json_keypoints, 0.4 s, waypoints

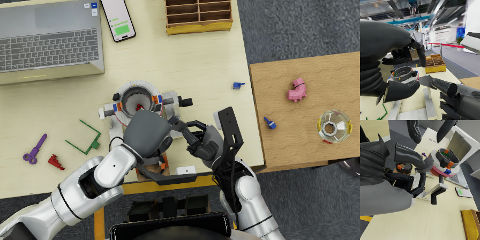R 330 -74 209, 45 89 10, 51 -17 -84, 6, tips 64 101 102, 63 113 139, 46 91 76, 21 106 83, 1 113 79. L 317 -46 255, 33 -40 -86, -76 42 -49, 34, tips 60 -105 105, 57 -139 125, 32 -104 59, 13 -114 66, -8 -116 61. Camera 140 -43 1233, 20 -2 -98, -12 -99 0
{"right": {"points": [276.9, -181.2, 197.0, 323.7, -72.2, 219.8, 337.2, -76.6, 197.7], "thumb": [63.8, 101.0, 102.4], "index": [62.9, 113.4, 139.2], "middle": [45.7, 90.5, 75.6], "ring": [20.7, 105.8, 83.1], "little": [1.0, 113.3, 78.7]}, "left": {"points": [277.0, 2.0, 357.1, 296.1, -34.4, 241.2, 337.6, -57.1, 267.9], "thumb": [59.6, -104.7, 104.7], "index": [57.0, -138.9, 124.8], "middle": [31.9, -103.7, 59.1], "ring": [12.9, -113.7, 66.2], "little": [-8.2, -115.6, 61.1]}}

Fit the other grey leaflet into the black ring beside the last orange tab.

{"right": {"points": [278.3, -173.1, 204.0, 323.7, -62.8, 220.1, 335.1, -66.9, 204.2], "thumb": [63.8, 100.9, 102.6], "middle": [45.8, 90.6, 75.5]}, "left": {"points": [278.6, 54.9, 344.6, 275.1, -1.1, 234.7, 325.2, -18.2, 256.8], "thumb": [59.5, -104.8, 104.6], "index": [57.0, -138.7, 124.8]}}
